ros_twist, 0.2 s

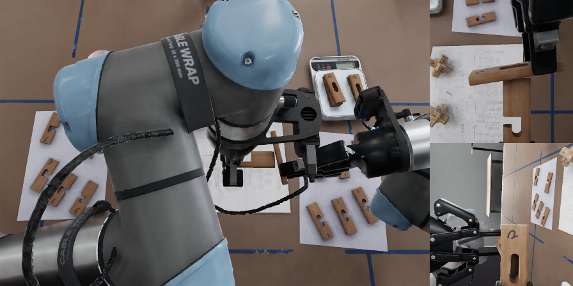R 321 -150 297, -14 95 -27, 3 -27 -96, 28. L 342 -53 300, 0 0 -100, -100 1 0, 28. Camera 182 -25 809, 34 -1 -94, 0 -100 1

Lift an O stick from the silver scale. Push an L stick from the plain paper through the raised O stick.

right_twist: {linear: {x: -0.007, y: 0.003, z: -0.006}, angular: {x: 0.01, y: 0.00, z: -0.01}}
right_gripper: {position: 0.000}
left_twist: {linear: {x: 0.000, y: -0.001, z: 0.002}, angular: {x: 0.00, y: 0.00, z: 0.00}}
left_gripper: {position: 0.000}
